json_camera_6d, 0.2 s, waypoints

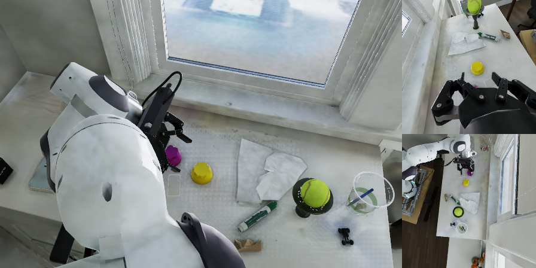R -44 56 813, 68 50 54, -32 86 -39, 80. Camera 761, 1 -60 -80
{"arm": {"position": [-0.044, 0.056, 0.813], "rotation": [0.660, -0.089, -0.746, -0.325, 0.862, -0.389], "gripper": 0.080}}

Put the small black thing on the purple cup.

{"arm": {"position": [-0.021, 0.089, 0.769], "rotation": [0.670, 0.070, -0.739, -0.414, 0.862, -0.293], "gripper": 0.080}}
